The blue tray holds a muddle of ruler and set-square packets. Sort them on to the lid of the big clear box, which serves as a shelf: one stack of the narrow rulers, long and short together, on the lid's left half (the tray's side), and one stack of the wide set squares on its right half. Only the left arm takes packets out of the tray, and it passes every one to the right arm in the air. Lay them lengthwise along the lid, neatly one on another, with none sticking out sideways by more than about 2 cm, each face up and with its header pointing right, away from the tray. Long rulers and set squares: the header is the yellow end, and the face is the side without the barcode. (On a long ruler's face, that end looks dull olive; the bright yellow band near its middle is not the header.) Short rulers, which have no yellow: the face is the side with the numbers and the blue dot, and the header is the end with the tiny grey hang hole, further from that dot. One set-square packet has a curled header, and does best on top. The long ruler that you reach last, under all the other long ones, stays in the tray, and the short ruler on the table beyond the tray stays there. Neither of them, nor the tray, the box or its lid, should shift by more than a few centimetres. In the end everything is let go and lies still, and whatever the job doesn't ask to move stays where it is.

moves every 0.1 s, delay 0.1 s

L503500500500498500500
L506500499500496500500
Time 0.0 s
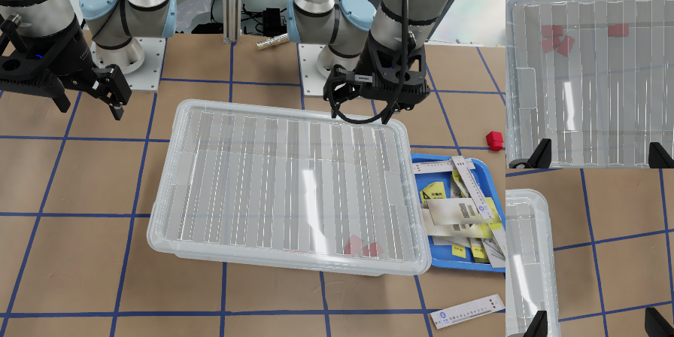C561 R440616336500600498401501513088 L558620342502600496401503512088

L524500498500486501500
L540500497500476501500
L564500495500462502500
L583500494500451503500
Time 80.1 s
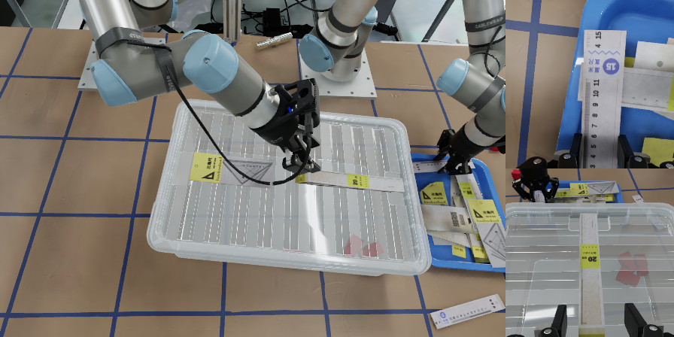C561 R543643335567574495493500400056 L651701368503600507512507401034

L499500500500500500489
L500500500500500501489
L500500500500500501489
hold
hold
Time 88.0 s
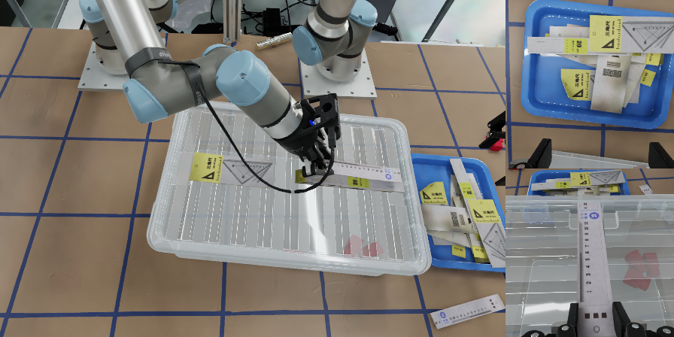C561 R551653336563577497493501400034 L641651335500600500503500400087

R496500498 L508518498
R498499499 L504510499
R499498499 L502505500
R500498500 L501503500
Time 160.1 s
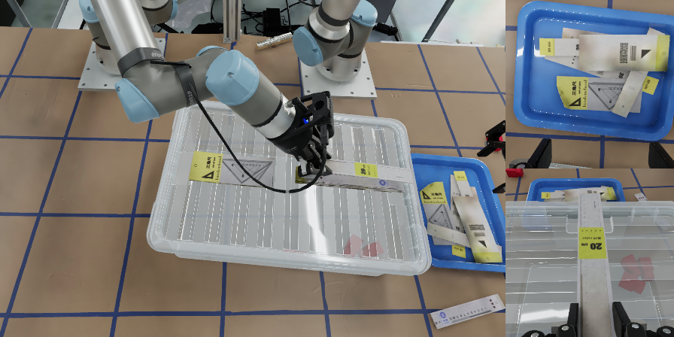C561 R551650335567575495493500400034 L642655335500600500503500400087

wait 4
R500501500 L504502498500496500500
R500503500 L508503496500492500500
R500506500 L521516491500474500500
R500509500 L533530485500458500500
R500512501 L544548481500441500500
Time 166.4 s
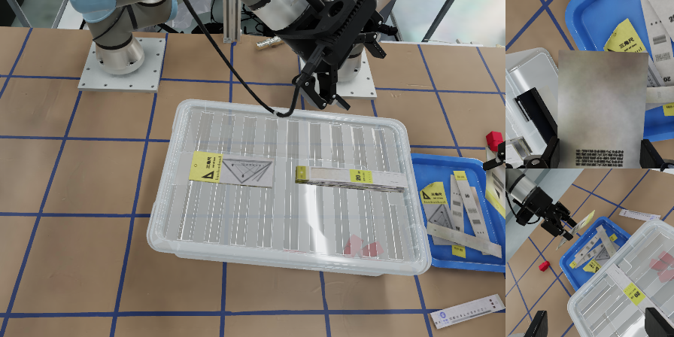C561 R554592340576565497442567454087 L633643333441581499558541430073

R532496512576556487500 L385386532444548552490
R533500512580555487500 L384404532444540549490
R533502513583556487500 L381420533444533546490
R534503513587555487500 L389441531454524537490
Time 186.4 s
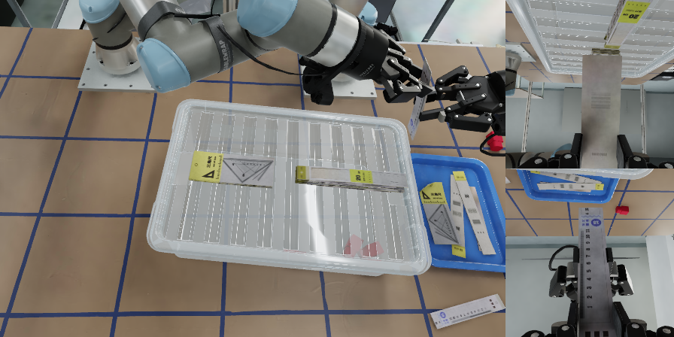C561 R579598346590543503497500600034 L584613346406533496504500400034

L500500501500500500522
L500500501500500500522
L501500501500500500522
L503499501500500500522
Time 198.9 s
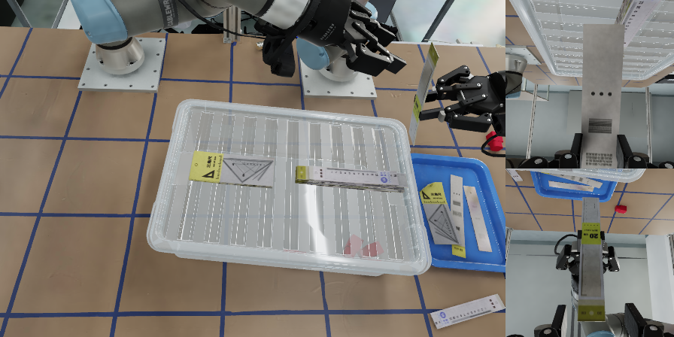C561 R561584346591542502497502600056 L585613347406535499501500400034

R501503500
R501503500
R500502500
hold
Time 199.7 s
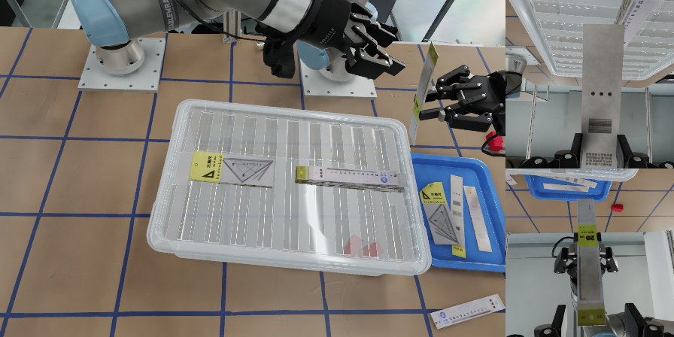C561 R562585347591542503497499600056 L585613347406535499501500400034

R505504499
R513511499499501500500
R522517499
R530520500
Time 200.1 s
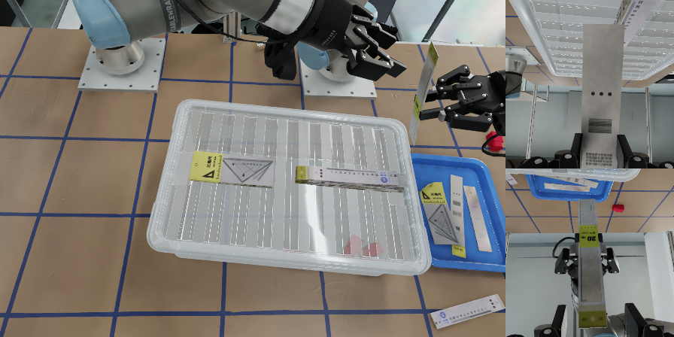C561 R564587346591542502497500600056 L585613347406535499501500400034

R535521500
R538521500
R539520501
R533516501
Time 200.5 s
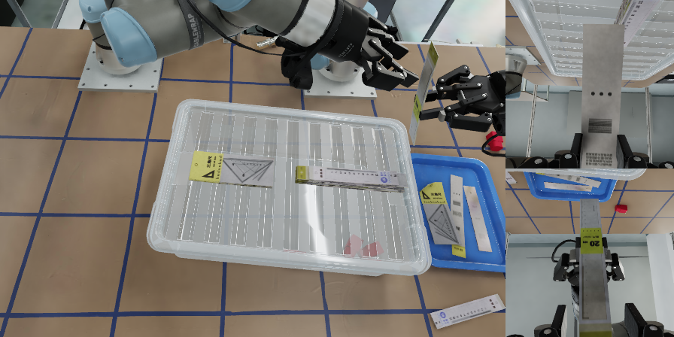C561 R573592346591542502498501600056 L585613347406535499501500400034

R527513501
R518509501
R512505501
R507503501500501500466
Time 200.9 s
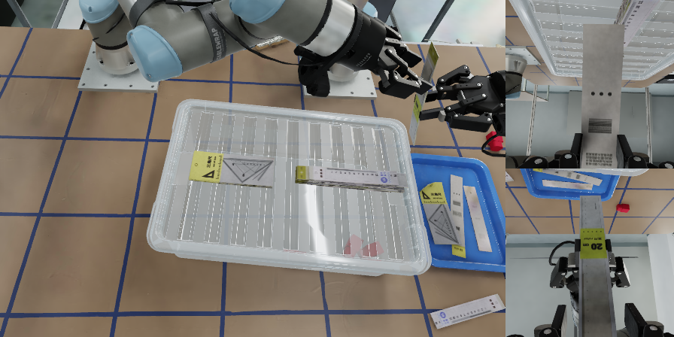C561 R578594346591542502498501600056 L585613347406535499501500400034

R504502500500501500466
R503501500500501500466
hold
R501501501501500500476
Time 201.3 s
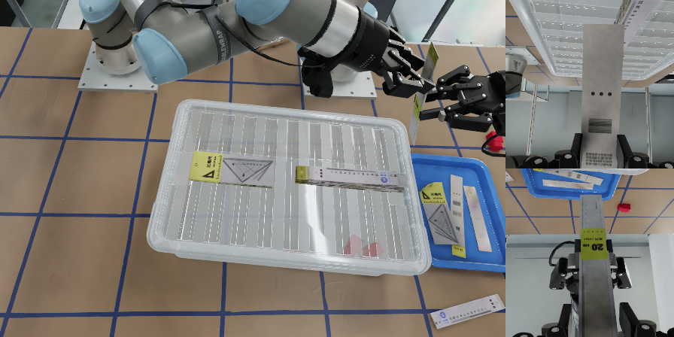C561 R579595346591542501498501600034 L585613347406535499501500400034

R500501500500500500489
R500501500500500500489
R500501500500500500489
L499500501500500500522
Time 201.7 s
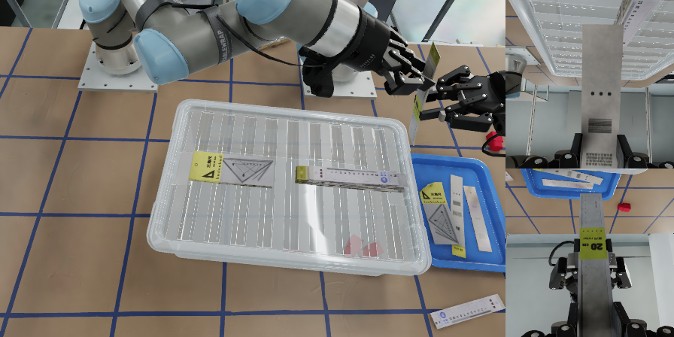C561 R579595346591542501498501600034 L585613347406535499501500400034

L500500501500500500522
L501499501500500500522
L503498501500500500522
R499500500 L517494500500500500516
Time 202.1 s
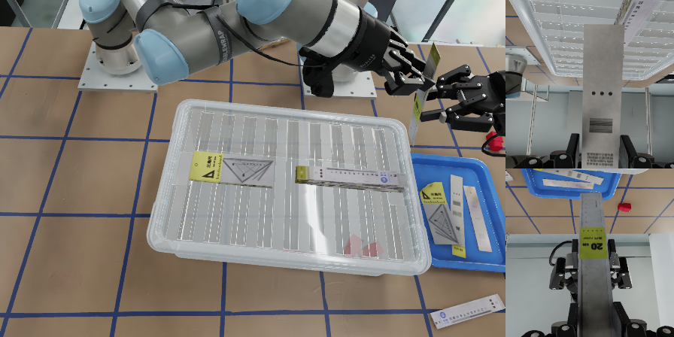C561 R579595346591542501499501600034 L585613347406535499501500400055

R498500500 L532489499
R489502496 L559486494500500498500
R480504493 L581484489500500496500
R466510487496498501490 L592492484500500486532
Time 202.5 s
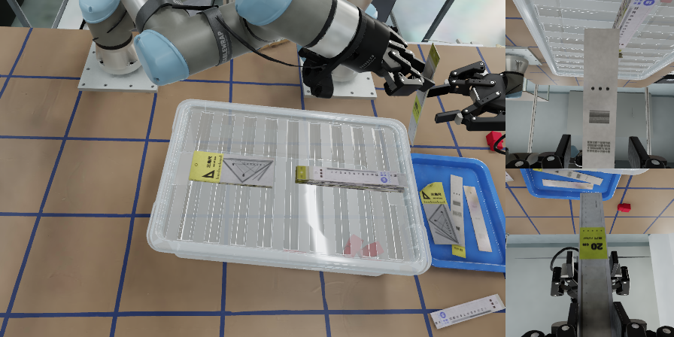C561 R577596345590543501498500600034 L597610346407536499501500400056

R455514483492496501490 L596501480500500476531
R448523480480491502490 L594525478501500464531
R443531478470486503490 L592546476501500455531
R442538477455478505490 L589565475501499449520
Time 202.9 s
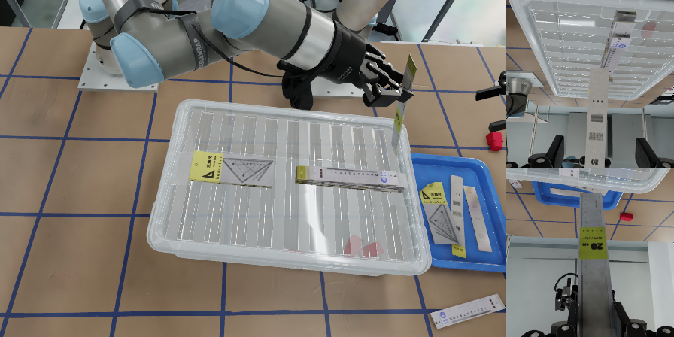C561 R567600341590544501494510599034 L617613342416555500500501400082

R442543478444472506490 L588577475501499446505
R452545482434466507490 L572583478500498444500
R462547486428462508490 L558585483500498443500
R475549491425458509490 L539583488499498445500
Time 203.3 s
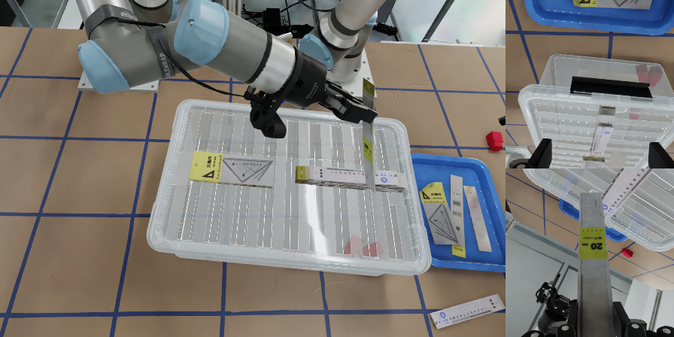C561 R554612336587549500468557576034 L637636336454589501500502400087

R484550494422455510490 L525579492499498447500
R490552497420451511490 L514562496499498456500
R494554498419449511490 L508545498499499465500
R497557499418446512490 L504527499499499477500
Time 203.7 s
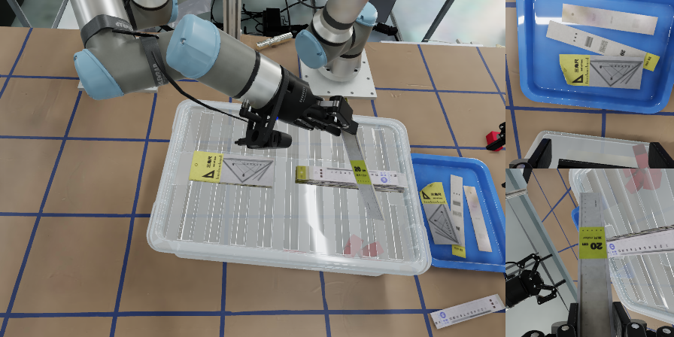C561 R551622335583555499446582519034 L642652335491600501502501400087

R498558500417443512490 L502514499499499486500
R499559500417440513490 L500506500499500493500
R499559500417438514490 L500502500499500497500
R499558500419437514490
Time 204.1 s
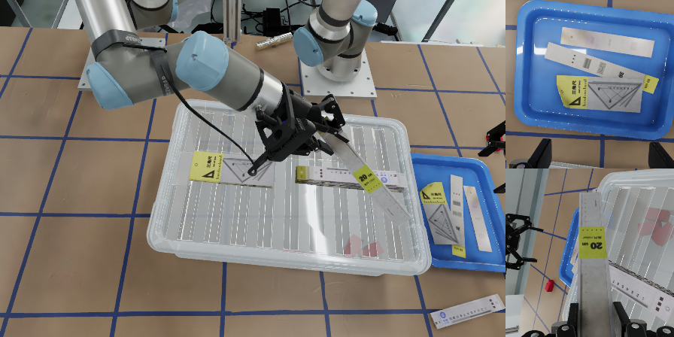C561 R551632335579561497444572459034 L643655335499600500502500400087

R499556500422437514490
R499550500430442513490
R499544500438447512490
R500534500452458510490
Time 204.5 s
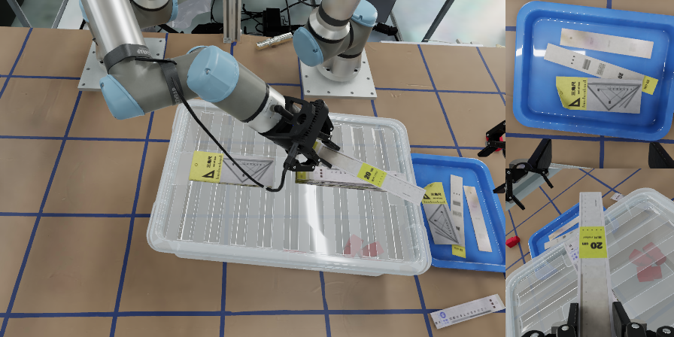C561 R551645335574567495473524407034 L643655335500600500502500400087

R500524500466470507490
R500515500480482505490
R500508500489490502490
R500504500494495501490
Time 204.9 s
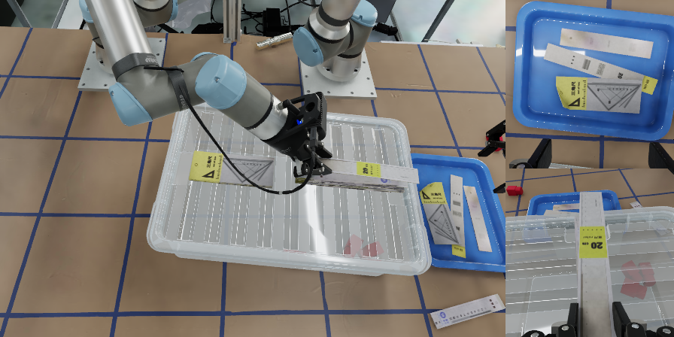C561 R551649335572569495491501400034 L642655335500600500502500400087

R500502500497497501490
hold
hold
hold
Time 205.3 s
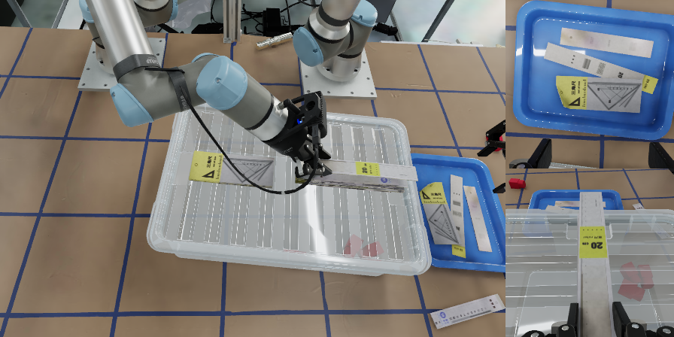C561 R551650335571570495493499400034 L642655335499600500502500400087

hold
hold
hold
hold
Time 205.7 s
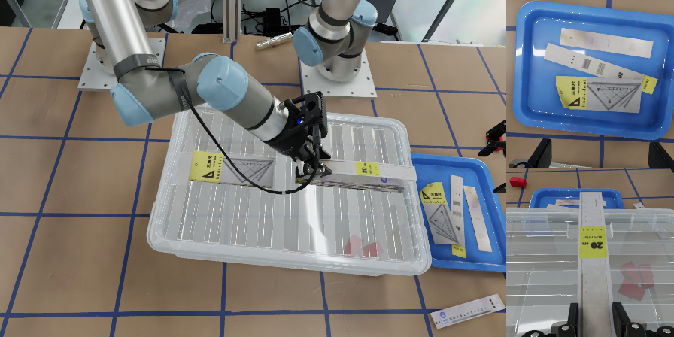C561 R551650335571570495493499400034 L642654335500600500502500400087

hold
R500501500 L505501499501504500500
R500503501 L509502497500508500500
R500506501 L525512493500525499464
R500509501 L539522490500542499464
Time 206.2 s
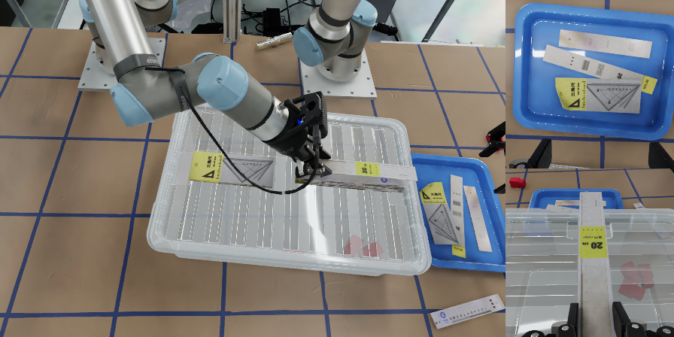C561 R551650335571570495493499400034 L644655334499600500497500400087

R500513501 L551541487500559499464
R500514501 L560556485500572498490
R500513501 L563569485500580498475
R500511501 L565576484501584498490
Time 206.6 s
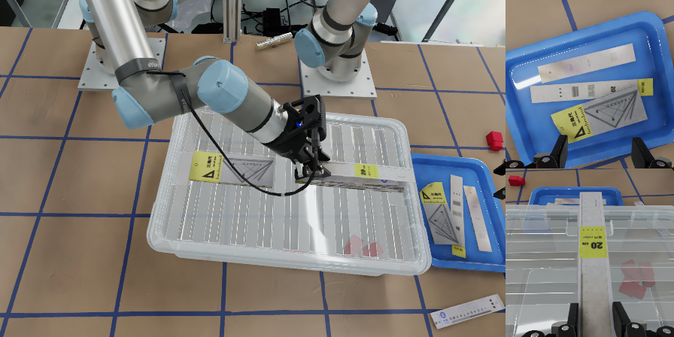C561 R551653335571570495493499400034 L658667331501600500443500418051

R500508501 L555581487501587498500
R500506501 L545584489501589498500
R500504500500500500522 L531584493501581498500
R500503500500500500522 L519583496501573499500
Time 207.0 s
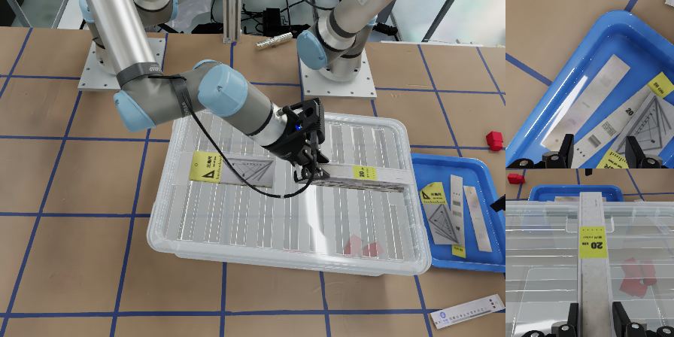C561 R551654335571570495493499400034 L668683328502600499407502463051

R499502500500500500522 L510569499501554499500
R499502501500500500522 L505551500501535499500
R499501501500500500518 L502532501501520500500
L501519501501510500500
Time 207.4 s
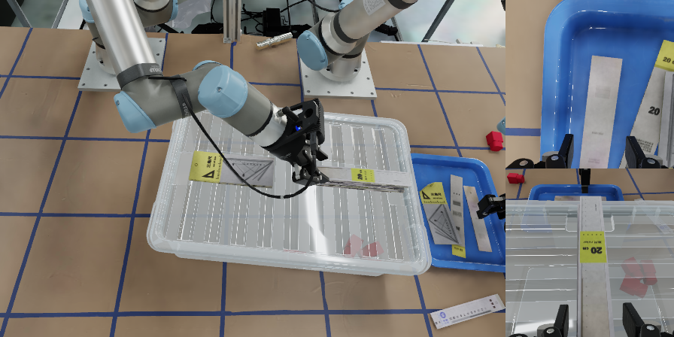C561 R551655335571570495493500400056 L671699327502600499400503507051

L500510501501505500500
L500505501
L499503501
L499502501
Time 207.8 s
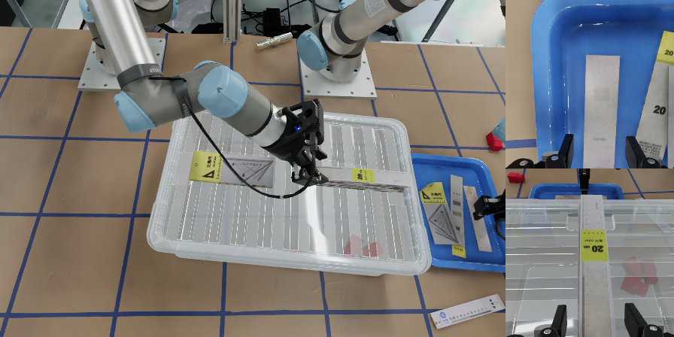C561 R550655335571570495493500400056 L671700327502600500401503510051

hold
hold
hold
hold
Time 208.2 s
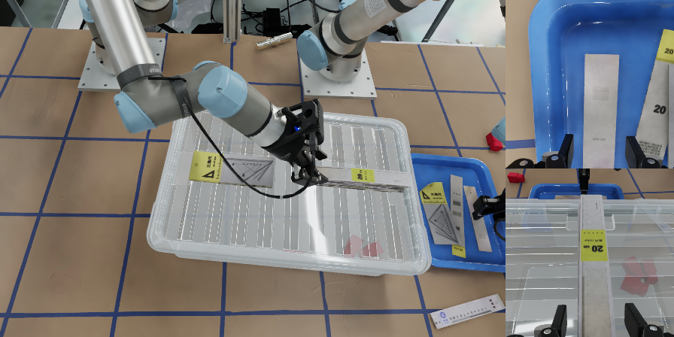C561 R550654335571570495493499400056 L671701328503600500401503510051

hold
R501498500 L500501500
R501496500 L500503500499499499500
R500489500 L500508500
R500483500 L500512500
R496476500 L500516500
R493471501 L500518500
R488468501 L500516500
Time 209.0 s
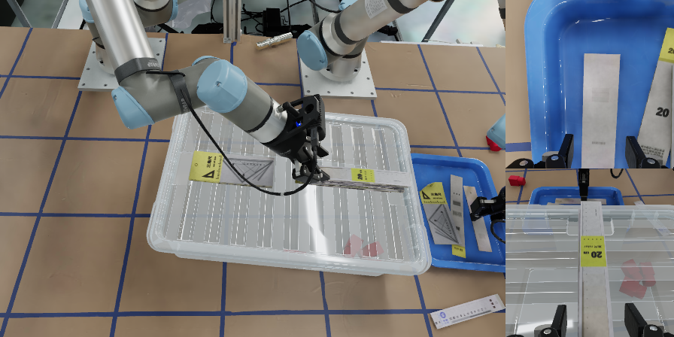C561 R550650335571570495493499400056 L671704328503600499401503510051

R485467501 L500514500
R483467501 L500510500
R482468501 L500506500
R484474501 L500503500499500500484
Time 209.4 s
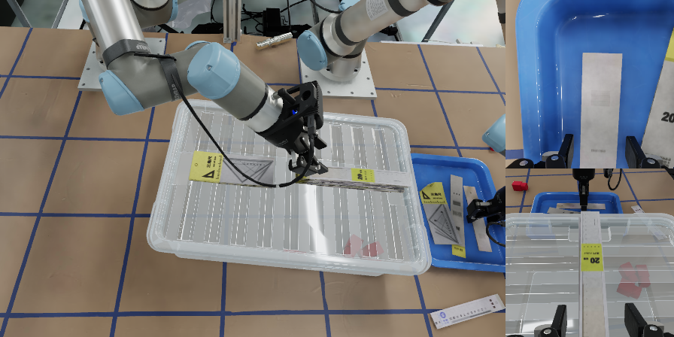C561 R546642335571570495493499400056 L671707328503600499401503510051

R487480501 L500501500499500500484
R491488501 L500501500499500500484
R495493501
R497497500 L500498502500500500482
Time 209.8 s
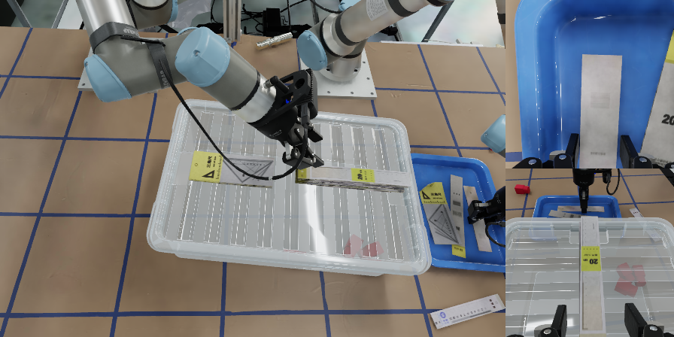C561 R543638335571570494493499400056 L671707327504600498401504510035

L500499502501500500488
L500499502501500500488
L500499502501500500488
L500499502501500500489
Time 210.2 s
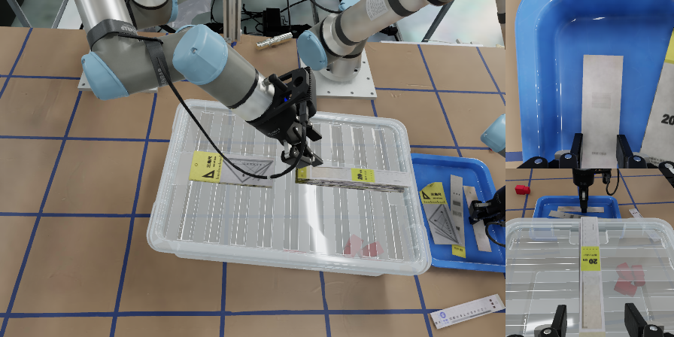C561 R543637335571570494493499400056 L671707327504600498401504510034

L500499502500500500489
L500499502500500500489
hold
hold
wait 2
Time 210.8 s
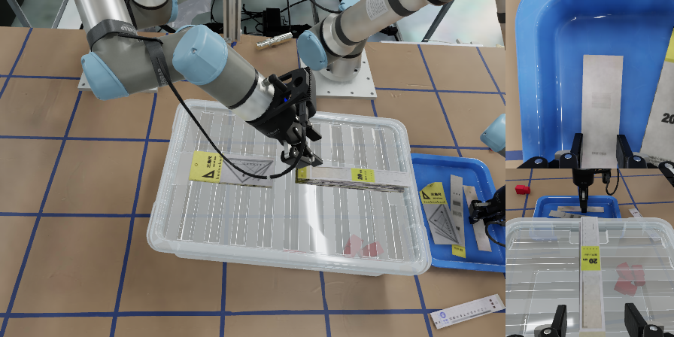C561 R543637335571570495493499400056 L671707328504600498401504510034

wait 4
R500495500 L500496501
R500491500 L500494501
R501472500 L500478501
R501452500 L500463500
R503433502503503499500 L501438499500499501490
R505421503506506498500 L501418499
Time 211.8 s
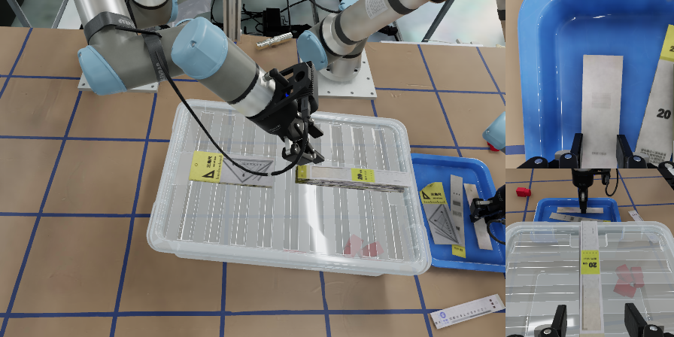C561 R543631335571570495493500400056 L671702328503600498401503510034

R509414505516514496500 L491402502500489508490
R512409507524522494500 L481391504501480515490
R516410509537532492500 L458385509504465527490
R519411510547541490500 L437381514508452536490
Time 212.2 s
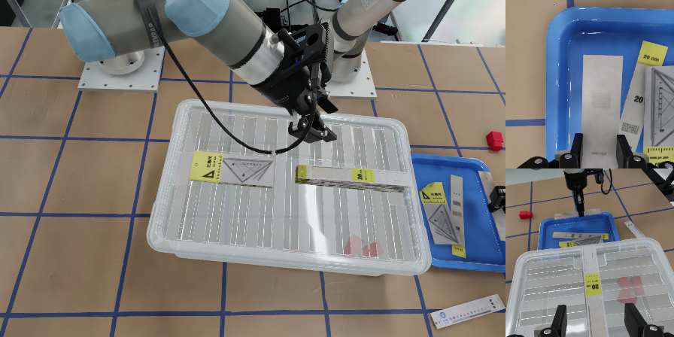C561 R546608336573568495476520405056 L666676329491600499401491494034

R522428511557547489500 L416379519515443543490
R523444512563550488500 L402377523521438548490
R524463512567552488500 L392376525529437550490
R525477512571552488500 L388375526536438551490
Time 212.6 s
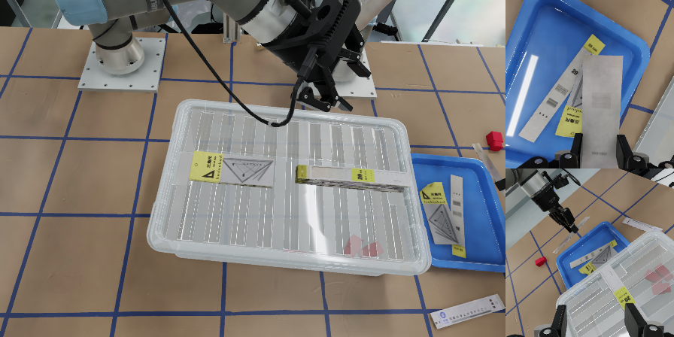C561 R551594339578562497448562441056 L644649334454589500425461446034

R526487512574552489500 L386382526544443551490
R526493512577552488500 L385388525550447551490
R527496512581552489500 L386409525552455549490
R528499512584552489500 L386427525553462546490
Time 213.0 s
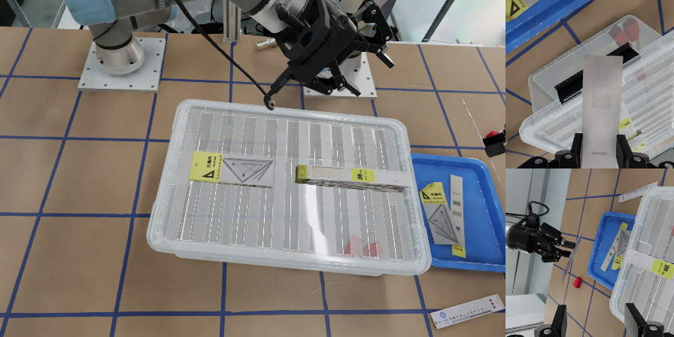C561 R556591341582557498443582502056 L616623340420560501476469408034

R528499513588552489500 L393450524544472537490
R529500513591552489500 L400468523535481529490
R529500513591550490500 L420482518523489518490
R528500513592549490500 L438490515514494511490
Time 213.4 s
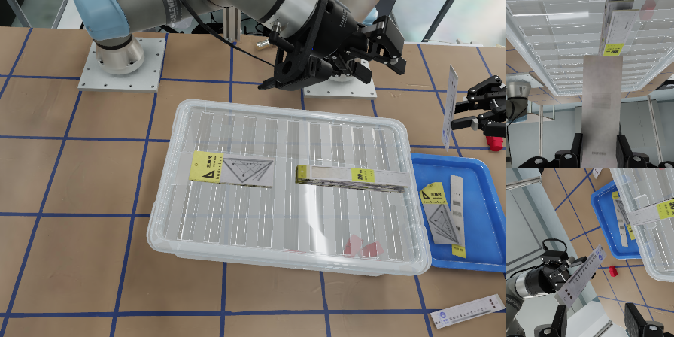C561 R561591343586551500457571556056 L595614345408538500498495400034

R526500512585544491500 L460494510507497505490
R523500511579539492500 L476496506504498503490
R519500509564531494500 L487497504
R515500507550523495500 L493497502
